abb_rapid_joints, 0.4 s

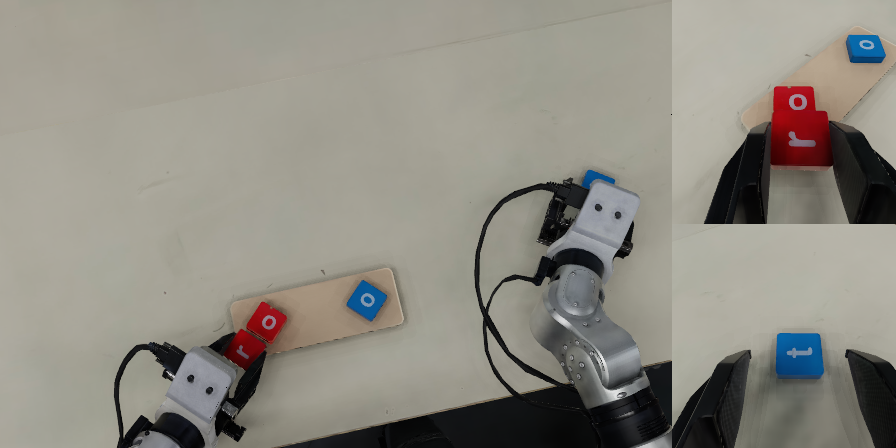R joints -6 -40 2 -11 62 23 -51, 317 -328 34, 72 -50 -48, -57 -83 0, 56. L joints 0 58 -25 -42 -44 28 2, 233 67 54, 61 -63 -48, -71 -70 1, 31. Camera 108 0 1013, 24 -5 -97, -21 -98 0
T_ROB_R: MoveAbsJ [-5.6,-40.2,2.1,-11.4,61.7,23.4,-50.5], vmax, fine, tool0;
T_ROB_R: g_MoveTo 55.7;
T_ROB_L: MoveAbsJ [0.3,57.5,-25.2,-41.7,-44.2,28.1,2.2], vmax, fine, tool0;
T_ROB_L: g_MoveTo 31.2;

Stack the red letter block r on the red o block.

T_ROB_R: MoveAbsJ [-6.9,-39.8,2.3,-8.5,61.0,22.8,-49.2], vmax, fine, tool0;
T_ROB_R: g_MoveTo 56.2;
T_ROB_L: MoveAbsJ [-3.5,55.0,-27.0,-40.2,-44.6,30.2,3.1], vmax, fine, tool0;
T_ROB_L: g_MoveTo 17.9;
